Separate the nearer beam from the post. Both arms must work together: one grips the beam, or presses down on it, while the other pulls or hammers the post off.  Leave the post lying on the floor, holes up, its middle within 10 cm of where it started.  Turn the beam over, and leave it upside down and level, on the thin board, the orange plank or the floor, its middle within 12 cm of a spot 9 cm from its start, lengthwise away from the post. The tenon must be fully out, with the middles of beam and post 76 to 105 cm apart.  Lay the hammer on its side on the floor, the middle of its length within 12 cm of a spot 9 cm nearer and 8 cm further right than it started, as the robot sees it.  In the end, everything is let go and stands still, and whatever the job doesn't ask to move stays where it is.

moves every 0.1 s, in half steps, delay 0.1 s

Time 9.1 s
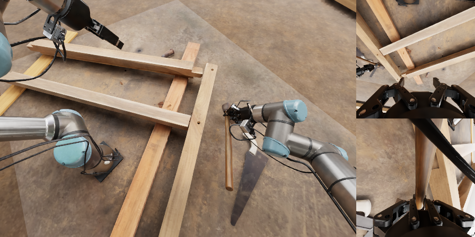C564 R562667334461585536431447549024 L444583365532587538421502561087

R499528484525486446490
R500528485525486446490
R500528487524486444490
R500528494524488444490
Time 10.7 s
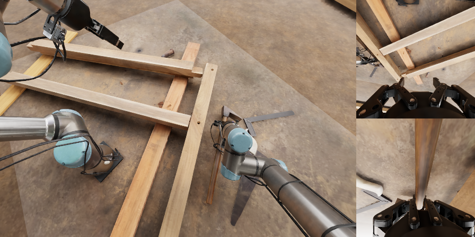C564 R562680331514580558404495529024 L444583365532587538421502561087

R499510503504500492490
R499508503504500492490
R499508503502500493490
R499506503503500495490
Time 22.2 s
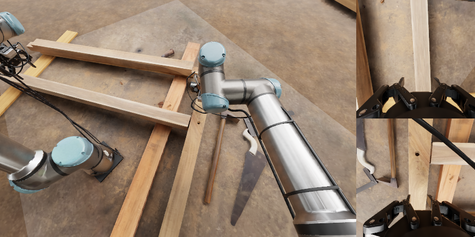C564 R531647354510597524404504526054 L287654390499600500470500405087

L476514484499494498500
L489506493
L495504497
hold
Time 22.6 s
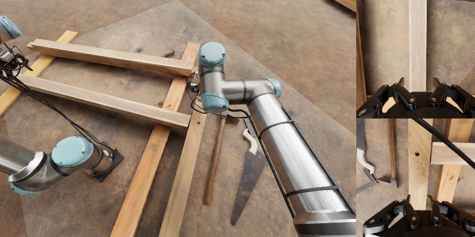C564 R531647354510597524404504526054 L284656388500600500473500404087

hold
hold
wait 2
R503510501500500500533 L500510500
R504520505500500500533 L500520500
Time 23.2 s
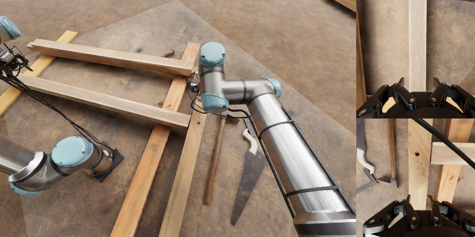C564 R531647354510597524404504526054 L284656388500600500473500404087

R504532507500500500533 L502530499
R504542507500500500532 L502538499
R504540505499500498517 L502532499
R504540505 L502532499
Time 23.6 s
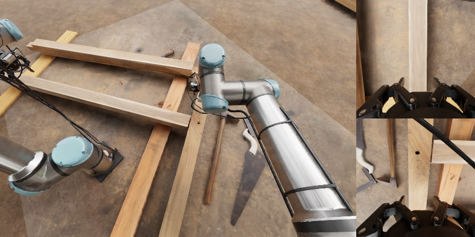C564 R531649355510597524404503526086 L284659388500600500473500404087

R504538505 L502532499498498501500
R504536505 L502530499
R504536505 L502530499
R504534505 L502528499
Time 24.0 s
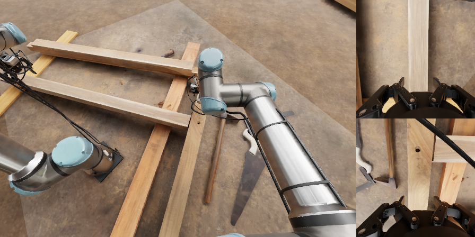C564 R531653355511596524404504526087 L284662388500600500473500404087

R503532503 L502528499
R503530503 L502524499
R503528503 L501522497
R503528503 L501520497
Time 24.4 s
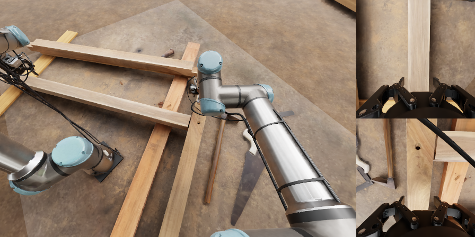C564 R532656356511596524404504526087 L284666389500600500473500404087

R505526503 L501520497
R504524501 L501518497
R503522501 L501516497
R503522501 L501516497
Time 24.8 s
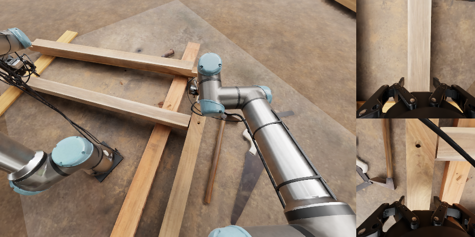C564 R532658357511596524404504526087 L284667389500600500473500404087

R503520501 L502512499
R503518501 L502512499
R502518499 L502510499
R502516499 L502510499
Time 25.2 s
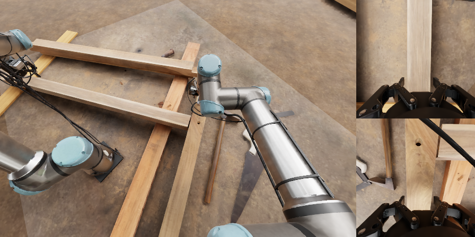C564 R532660357511596524404504526087 L284669389500600500473500404087

R502516499 L501510497
R502516499 L501510497
R502516499 L501510497
R502516499 L501510497
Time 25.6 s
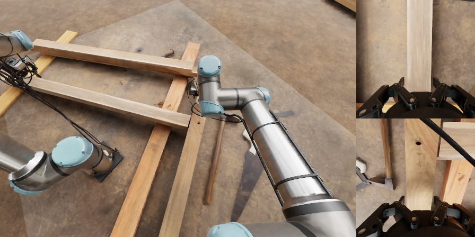C564 R532660357511596524404504526087 L284670389500600500473500404087

R503516501 L501510497
R503516501 L501510497
R503516501 L501510497
R503516501 L501510497
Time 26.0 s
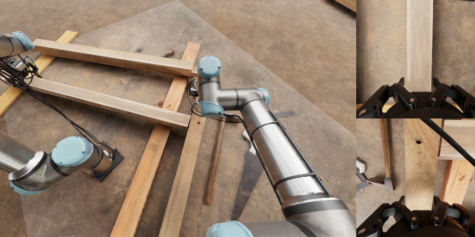C564 R532661357511596524404504526087 L284671389500600500473500404087

R502514499 L501508497
R502512499 L502506499
R502510499 L502506499
R501510497498502501460 L501504497500500500460
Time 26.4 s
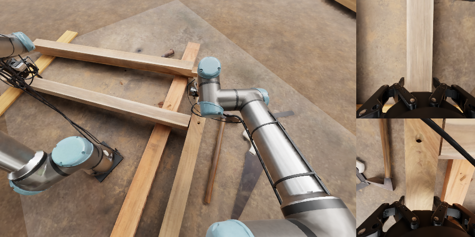C564 R533662357511596524404504526087 L284671389500600500473500404087

R499510498498502501460 L502504499500500500460
R499508498498502501460 L502502499500500500460
R499506498
R500504500500500500460 L500500500500500500460
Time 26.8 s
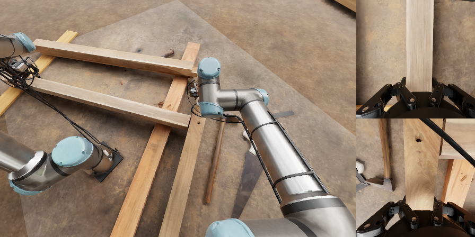C564 R533663357511597524404504527071 L284672388500600500473500404071

R500502500500500500460 L500498500500500500460
R500502500500500500460 L500498500500500500460
L500498500500500500460
hold
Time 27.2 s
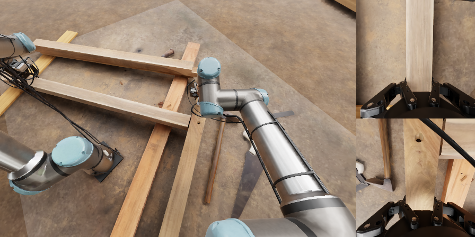C564 R533663357511597524404504527071 L284672388500600500473500404063

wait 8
L500496500
R500500500 L500496500
L500494500
R501498502 L500494500
L500492500
R501496502 L498494501
R501494502 L496496501
R501494502 L492496502
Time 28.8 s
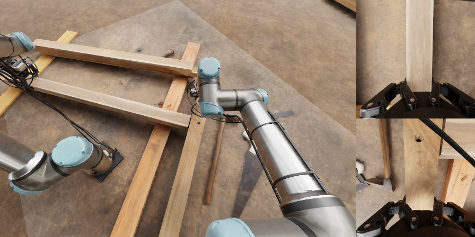C564 R533663357511597524404504527071 L284671388500600499473499404063

R501494502 L489498504
R501494502 L485498505
R501494502 L481498506
R501494502 L477498507
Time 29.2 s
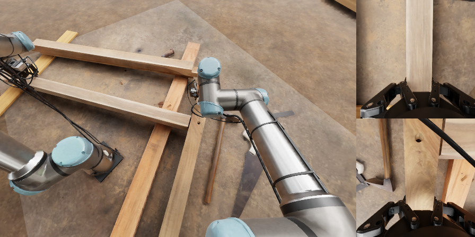C564 R533663357511597523404504527071 L284671388501600499473499404063

R501494502 L475496508
R501494502 L475496508
R501494502 L477496507
R499494503 L477498507
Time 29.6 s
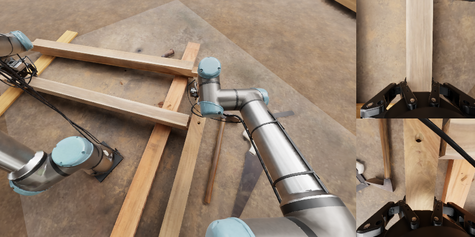C564 R533663357511597523404504527071 L282671389500600499473499404063

R499496503 L477498507
R499496503 L479498507
R499496503 L479498507
R499496503 L479498507
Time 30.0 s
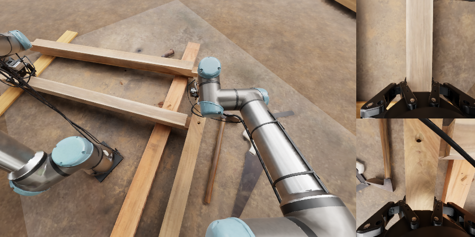C564 R533663357511597523404504527071 L280671389500600499473499404063

R499496503 L479498507
L479496507
L479496507
R503498501 L479496507
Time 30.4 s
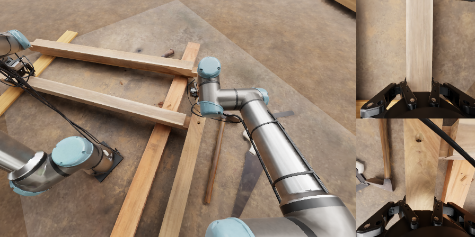C564 R533663357511597523404504527071 L278671390500600499473499404063

R506498500 L479498507
R508498499 L479498507
R512498498 L479498507
R516498497 L479498507
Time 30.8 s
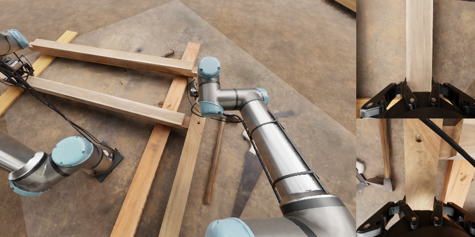C564 R533663357511597523404504526071 L276671391500600499473499404063

R518498496 L481496506
R518496496500502500490 L481496506
R518496496 L481496506
R519498494 L481498506
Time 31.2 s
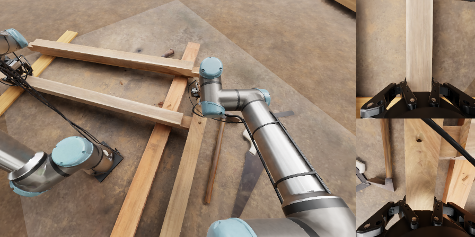C564 R534663357511597523404504527071 L275671391500600499473499404063

R519498494500504500490 L481498506
R519498494 L481498506
R517498495 L479498507
R517498495 L479498507
